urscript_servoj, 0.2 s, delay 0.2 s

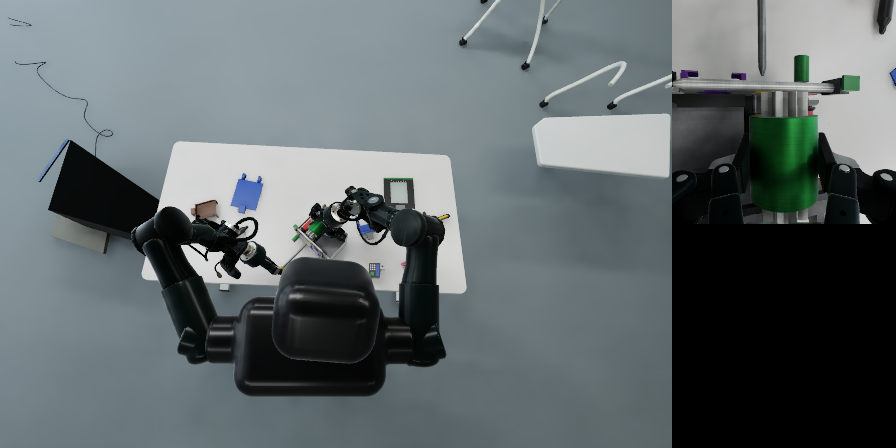R joints 98 -3 -36 64 45 20 -32, 371 17 145, -4 48 -88, 63 69 35, 49. L joints -92 28 51 -94 -121 20 21, 225 151 96, -20 -48 -85, 58 65 -50, 16. Camera 10 -45 1283, 31 0 -95, 2 -100 1
servoj([1.7062, -0.0556, -0.6278, 1.1121, 0.7844, 0.3465, -0.5588]) # right
rq_move(114) # right
servoj([-1.6104, 0.4827, 0.8959, -1.6420, -2.1148, 0.3466, 0.3661]) # left
rq_move(209) # left

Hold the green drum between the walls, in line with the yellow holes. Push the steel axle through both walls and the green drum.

servoj([1.6179, -0.0030, -0.6531, 1.0311, 0.7510, 0.3638, -0.5214]) # right
rq_move(235) # right
rq_move(255) # left
